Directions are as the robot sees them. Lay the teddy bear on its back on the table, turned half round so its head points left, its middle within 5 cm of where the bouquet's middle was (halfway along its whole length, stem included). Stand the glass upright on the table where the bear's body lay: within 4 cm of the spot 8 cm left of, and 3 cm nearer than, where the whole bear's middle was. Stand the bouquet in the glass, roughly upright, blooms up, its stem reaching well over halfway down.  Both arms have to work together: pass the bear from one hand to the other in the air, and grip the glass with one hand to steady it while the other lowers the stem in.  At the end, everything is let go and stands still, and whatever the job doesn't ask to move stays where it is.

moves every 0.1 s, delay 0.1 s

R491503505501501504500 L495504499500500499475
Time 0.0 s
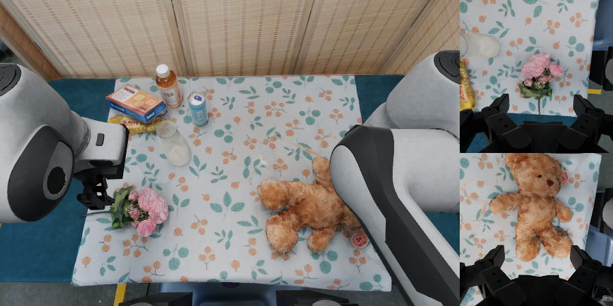C567 R558644298497600497497497400085e560557182 L434644296501600498502498400085e434557180

R482505509501502508500 L491508499500499499475
R469509516502503513500 L484514498500499498478
R461514522503503517500 L479520497501499498487
R460516523502503517500 L477523497501500498500
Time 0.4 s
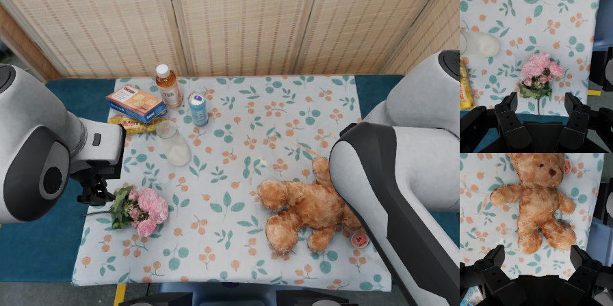C567 R553644300490599499495498400085e561557183 L432645296503600498503498400061e434557180

R459519524502503518500 L475525496501500498500
R458520524502503519500 L474525496501500498500
R460519523503503518500 L475523496
R460519523503503518500 L475524496501500498500
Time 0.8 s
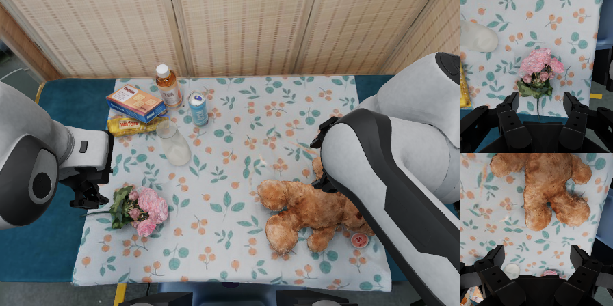C567 R541647306472596502491500400085e563554189 L426650296506600499505498400060e433557180

R459519523503503518500 L475525496
R462518522503503517500 L476524496501500499500
R461519523503503518500 L477526496501500499500
R460520524503503518500 L477527496501501499500
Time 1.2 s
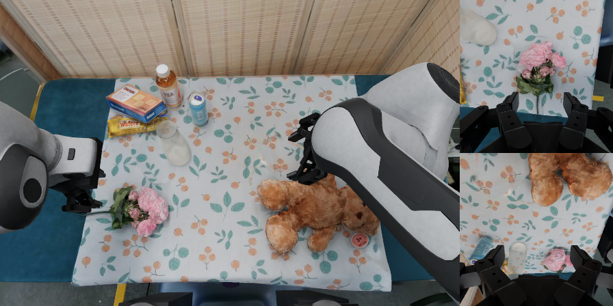C567 R529650312455589506488501401085e566552197 L420655295508600500507499400060e433556182

R463519523503503517500 L479526496501501499500
R462520523503503516500 L480528495500501499500
R461519525503503516500 L481530496500501499500
R463518526503503516500 L482529496
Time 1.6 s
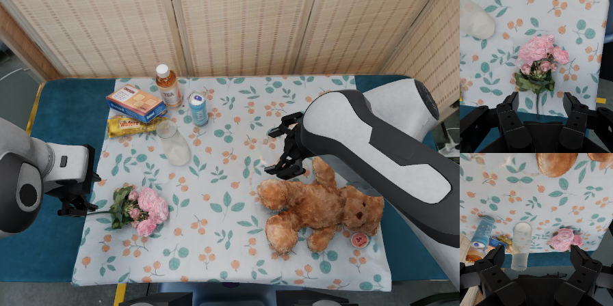C567 R517654317439578510484501401085e567550206 L415662294511599501508500400060e432555185

R462519527503503515500 L485531496500501499500
R461520528503503515500 L487531496
R459522529503503514500 L489532496
R471519524502502509500 L491525496
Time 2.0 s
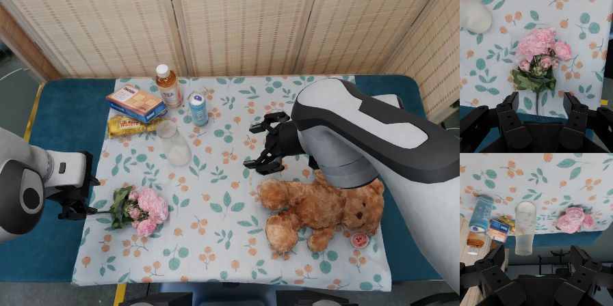C567 R505657323426566515481500402085e564550217 L412669294512599501508500400060e431553190

R470520522502502508500 L494525497
R467520522502501510500 L495526497
R460520522503501512500 L497529498501501500500
R468519518502500509500 L498525497
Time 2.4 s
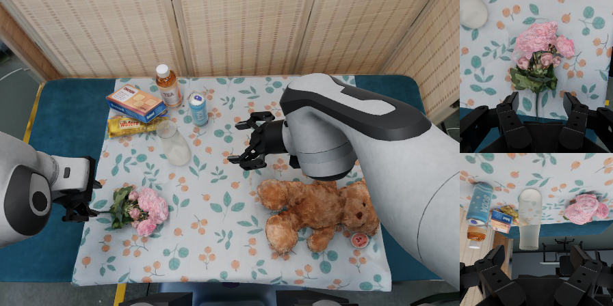C567 R495661328420557518478500402085e559550227 L410675294512599501508500400060e430552195

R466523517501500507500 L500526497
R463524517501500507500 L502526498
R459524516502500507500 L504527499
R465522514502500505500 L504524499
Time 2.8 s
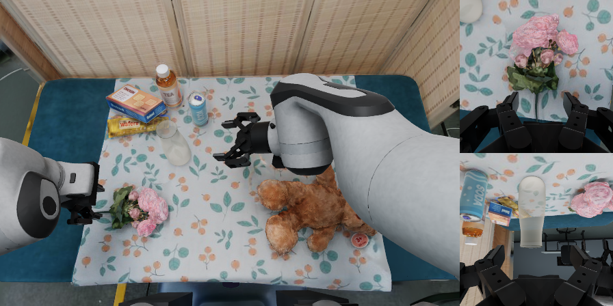C567 R486666331416550520477500403085e553552236 L410681293511599501508500400060e430551200

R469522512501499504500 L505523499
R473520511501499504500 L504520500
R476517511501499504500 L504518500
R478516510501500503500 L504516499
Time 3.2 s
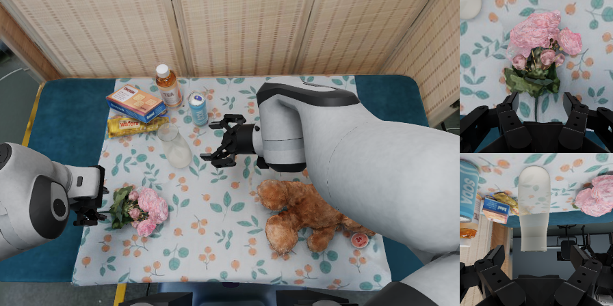C567 R478671334414546520477499403085e547555243 L410686294511599501508500400060e429550205

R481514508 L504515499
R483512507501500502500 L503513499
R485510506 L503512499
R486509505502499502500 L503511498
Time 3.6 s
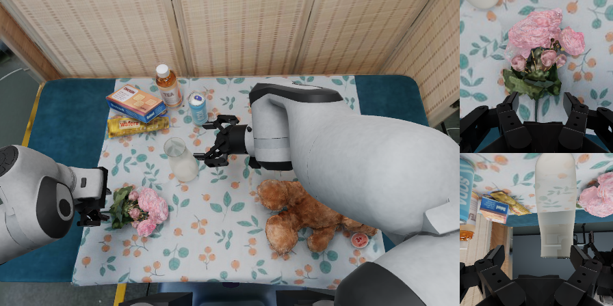C567 R473674335413545520477499403085e544557247 L411689294511599501508500400060e428550208

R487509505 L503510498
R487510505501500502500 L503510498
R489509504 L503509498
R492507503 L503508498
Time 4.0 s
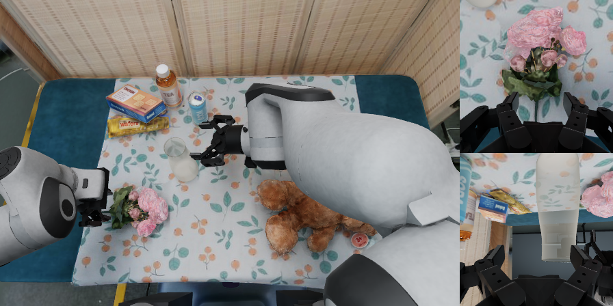C567 R471675336412544520477500403085e542558249 L411691294511599501508500400060e428550210

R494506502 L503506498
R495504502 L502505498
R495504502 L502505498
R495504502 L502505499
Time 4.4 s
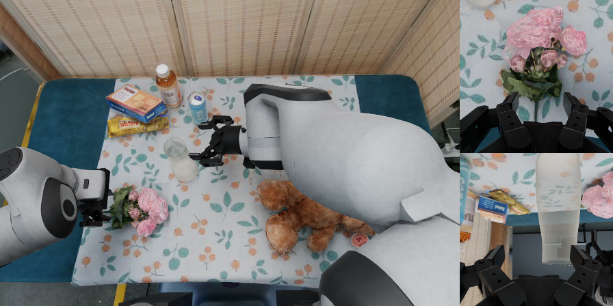C567 R470676336412544521477499403085e542559250 L411691294511599501508500400060e428550211

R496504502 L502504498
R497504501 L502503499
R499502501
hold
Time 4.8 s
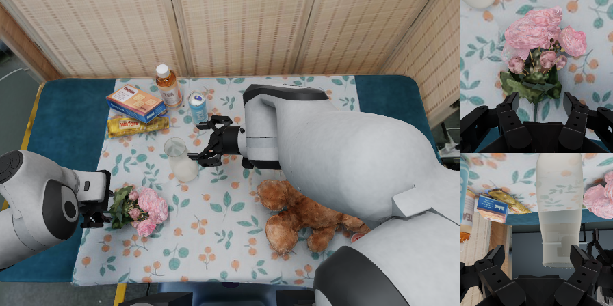C567 R469677337412543521477500403085e541560251 L411692293512599501507500400060e428550212

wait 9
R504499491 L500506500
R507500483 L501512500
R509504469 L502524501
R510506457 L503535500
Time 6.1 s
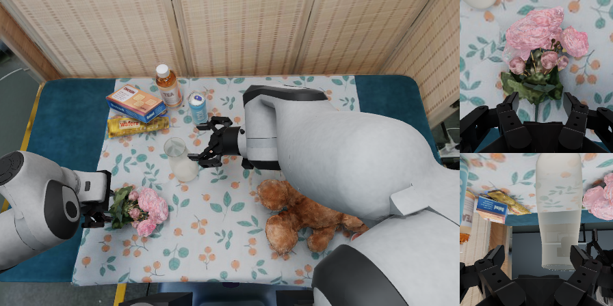C567 R469678336412543521477500403085e541560250 L412693294512599502508501400060e427550214

R508504462 L502530499
R493506475 L501532499
R481507489 L501530500
R473509497 L500528502
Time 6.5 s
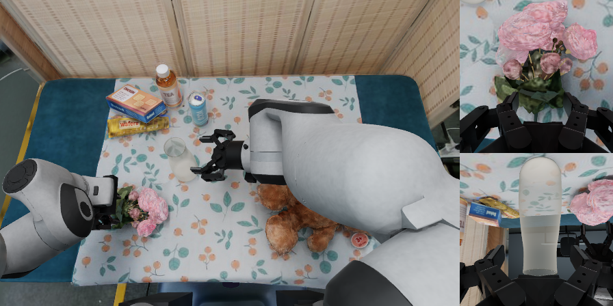C567 R470680327412543521477499403085e542558248 L413702293513599502508501400060e427550224

R478511500 L499521502
R480514504 L498518503
R483516506 L498515505
R484516508 L499514505
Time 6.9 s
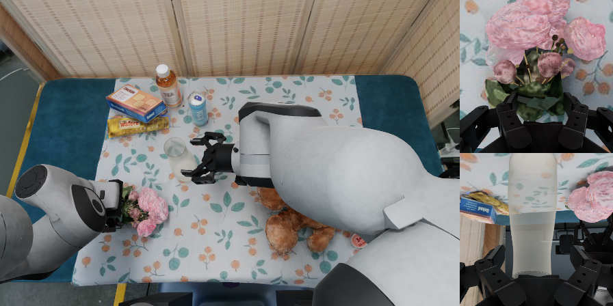C567 R464680326411541520477499403085e540559249 L413708293513599502508501400060e429552233

R485516507 L500513505
R486515506 L502512505
R488514506 L503511505
R489513505 L503510505
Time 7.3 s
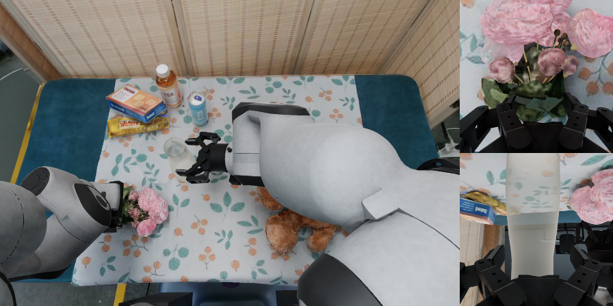C567 R460683327411540520477499403085e537561251 L413711293512599502508501400060e430553238

R489512505 L503510505
R490512505 L503509505
R492511504 L503507505
R495510504 L502505505
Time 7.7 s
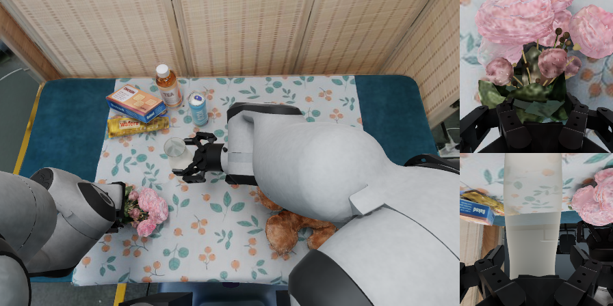C567 R457684328411540520477499403085e536562252 L413713293512599502508501400060e431554241

R497509503 L502504505
R498508503 L502503505
R498507502 L502502504
R498507502 L500501502
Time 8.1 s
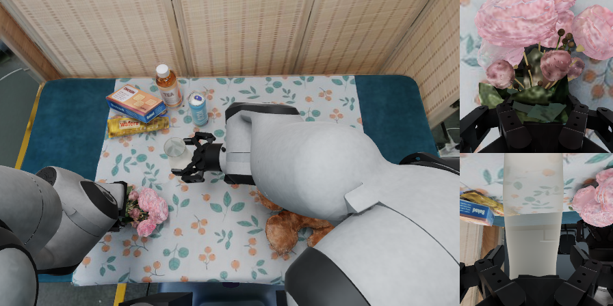C567 R457684328411541520477499403085e535563253 L414714294512599501507501400060e432555243

R498506502 L499501501
R498505501
R499503501
hold
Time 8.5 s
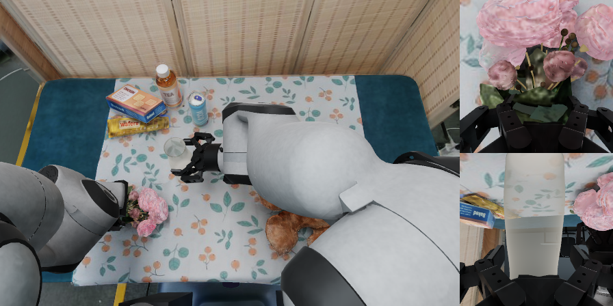C567 R456686329412543521477500403085e534563253 L414714294512599501507500400060e432555244

hold
hold
hold
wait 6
R501499500500500501460 L501499500500501500460
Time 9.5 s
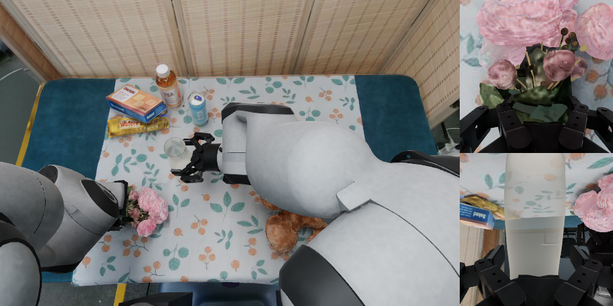C567 R456686329412543521477500403085e534564254 L414714294512599501507500400060e432555244

R501499500500500501460 L501499500500501500460
R501499500500500501460 L501499500500501500460
R501499500500500501460 L501499500500500500460
R501499499500499501460 L501499499500500500460
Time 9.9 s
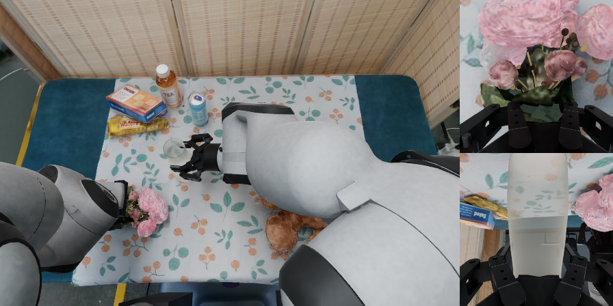C567 R456686329412543521477500403062e534564254 L414714294512599501507500400039e432555244

R501499499500499501460 L501499499500500500463
R501499499500499501460 L501499499500500500463
R501499499500499501460 L501499499500500500464
hold
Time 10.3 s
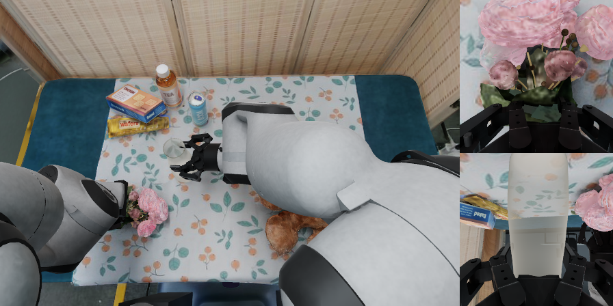C567 R456686329412543521477500403061e534564254 L414714294512599501507500400036e432555244

hold
hold
hold
L501488499
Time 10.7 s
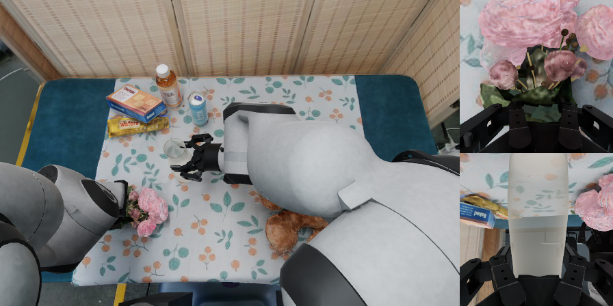C567 R456686329412542521477500403061e534564254 L414714294512599501507500400036e432555243

L501477499
L504464501500499495490
L508453503501497491490
L510447504502496488490
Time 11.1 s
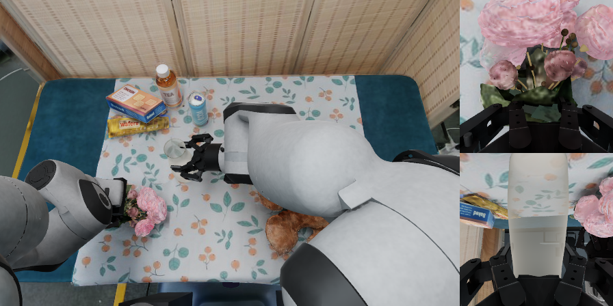C567 R456686329412542520478500403061e534564254 L414709295512599500504499400036e430553237

L512445505503495485490
L512445505503495484490
L511446506503496483490
L510446508503496483490
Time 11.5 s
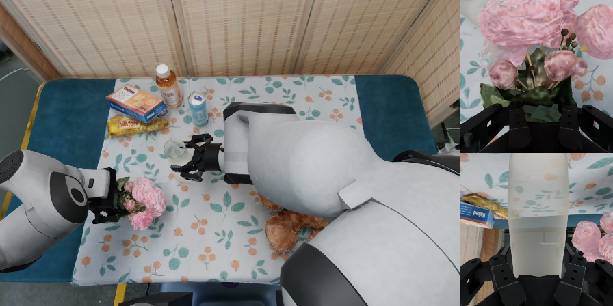C567 R456686329412542520478500403061e534564254 L418695296526597502506500400036e426550219

L509446510503496482490
L509447511503496482490
L510447512503496481490
L511446513503496481490
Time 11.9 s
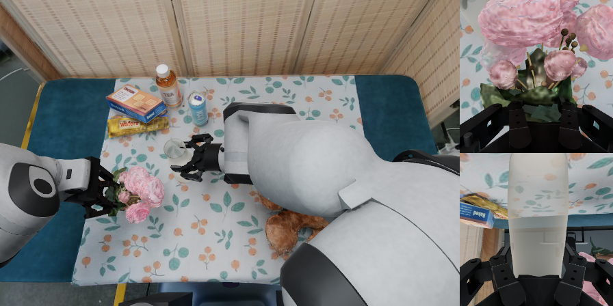C567 R456686329412542520478500403061e534564254 L422680298541591504509501400036e423551205

L511447514503497481490
L512447515504497481490
L513447516504497481490
L513449517504497481490
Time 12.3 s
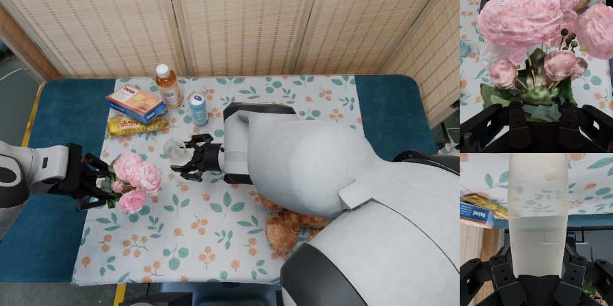C567 R456686329412542520478500403061e534564254 L426666301556583507511501401036e422552198

L516450519504498480490
L518451521504498480490
L518455521504498481490
L521458524504498481490
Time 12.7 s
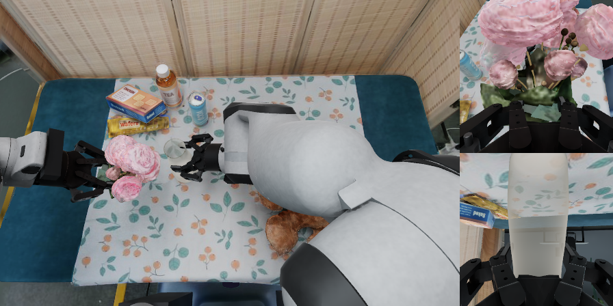C567 R456686329412542520478500403061e534564254 L431652304570571511514501401036e420553195

L523459526504498480490
L522462525504498481490
L524466528504498482490
L526469531504498482490
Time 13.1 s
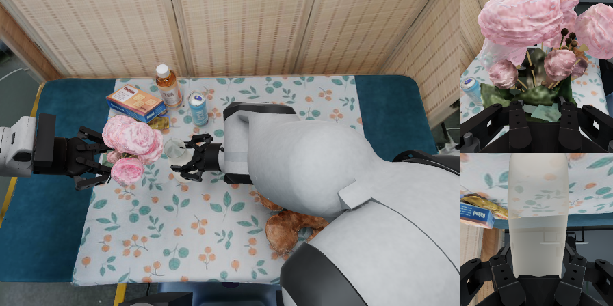C567 R456686329412542520478500403061e534564254 L439641309581557514516501401036e418553196

L527473532503498482490
L529478534503499482490
L530481536503499483490
L529484537503498484490
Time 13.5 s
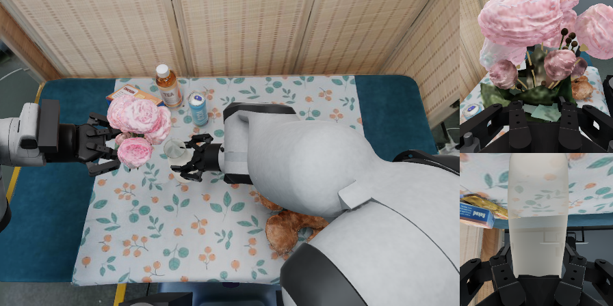C567 R456686329412542520478500403061e534564254 L449633315590541517518501402036e417553200

L520489532503498488490
L516491529503498490490
L513492527503498491490
L511491525503498491490
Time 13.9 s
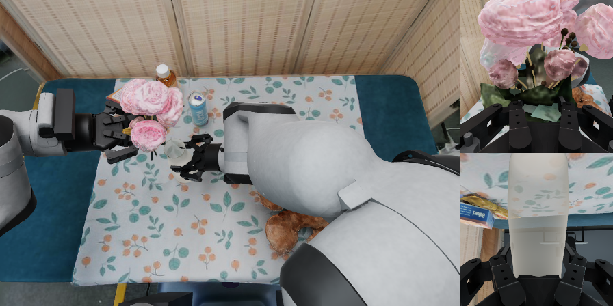C567 R456686329412542520478500403061e534564254 L458629321594529518519500402036e417552207

L510492524503498492490
L508494522502499493490
L506495520502499495490
L504496520502499495490
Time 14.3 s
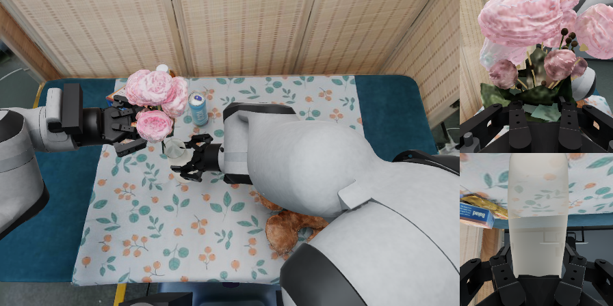C567 R456686329412542520478500403061e534564254 L462627324596522519519499402036e418551211

L503496519502498496490
L503496519503498496490
L503496518503498496490
L502497516503498496490
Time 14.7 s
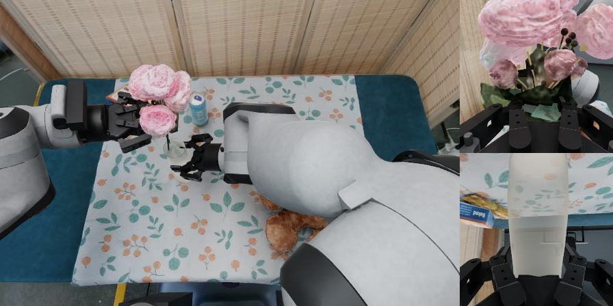C567 R456686329411542520478500403061e534564254 L464626326596519519520499402036e419551213

L500498515502498497490
L498499514
L497499513
L496499513
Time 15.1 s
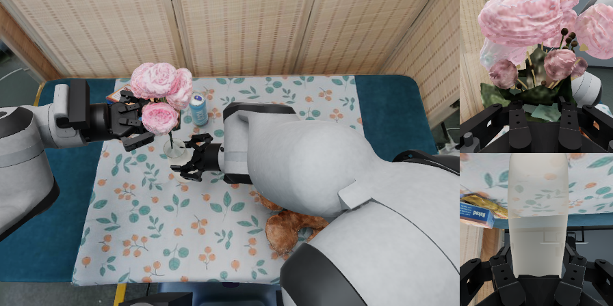C567 R456686329411542520478500403061e534564254 L465626327597517519520498402036e419551214

L496499513
L497500511
L499501508
L500501504
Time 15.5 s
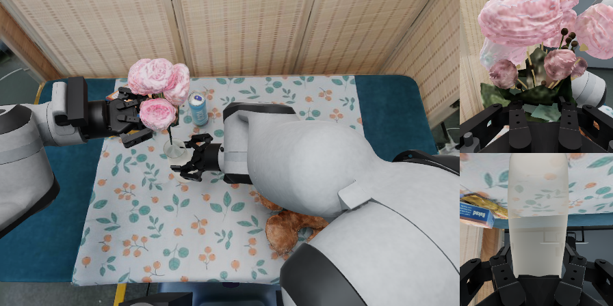C567 R456686329411542520478500403061e534564254 L464625329597515521521500402036e420551216

hold
hold
hold
L499499498
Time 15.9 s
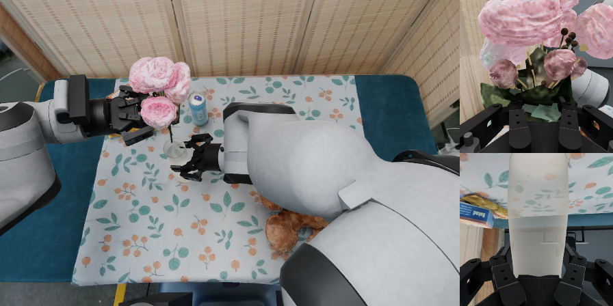C567 R456686329411542520478500403061e534564254 L464626330597516521521500402036e421551218

L500499498
L500499498
L500499498
L500499498
L500499498
L500499498
L501507498
L502516497
L501531497
L501544498
L500542500
L499547502
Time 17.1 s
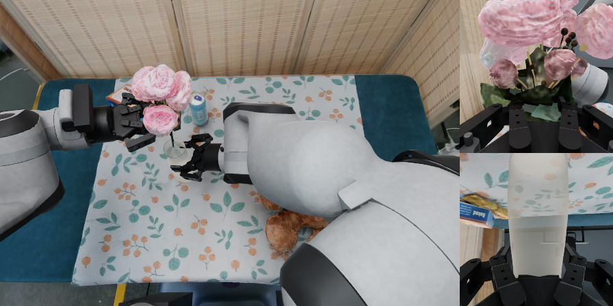C567 R456686329411542520478500403061e534564254 L464632329597515521521500402036e422551221

L498549503
L497545503
L496549503
L496549503
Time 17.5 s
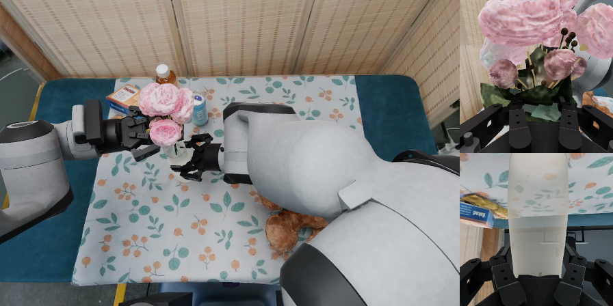C567 R456686329411542520478500403061e534564254 L464643328597515521521500402036e426552231

L495547504
L495536505
L494531506
L494526506
